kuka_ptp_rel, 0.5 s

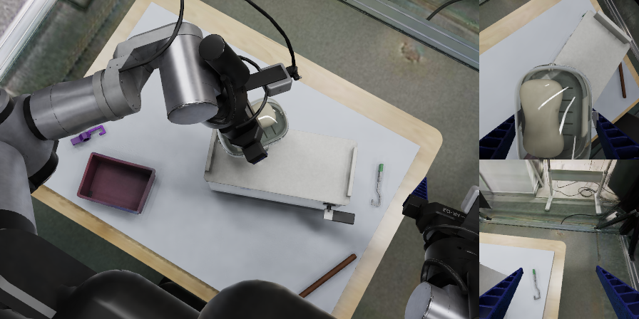R joints 1 -9 0 -119 -14 56 -95, 445 -221 227, 81 13 -58, 15 -99 0, 103. L joints -32 47 -26 -112 60 84 77, 362 139 235, 17 -34 -92, -57 -80 19, 95. Camera 149 44 1125, 17 10 -98, 50 -86 0

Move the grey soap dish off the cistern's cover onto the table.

L: PTP_REL {A1 7.59, A2 3.86, A3 7.69, A4 -1.88, A5 0.77, A6 -0.53, A7 -1.58}
L: GRIP(84.0)
